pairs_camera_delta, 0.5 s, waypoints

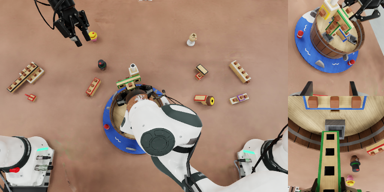R -50 -29 664, -23 -35 91, -93 35 -10, 32. L -229 -207 634, 35 79 50, -34 61 -72, 55. Camera 849, 0 -32 -95

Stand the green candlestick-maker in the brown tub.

R: position x=-8 y=+1 z=+9 rotation rx=+2.0 ry=-1.2 rz=+0.8 grip=-32 | L: position x=-141 y=+28 z=+31 rotation rx=+32.5 ry=-21.1 rz=+3.3 grip=+1
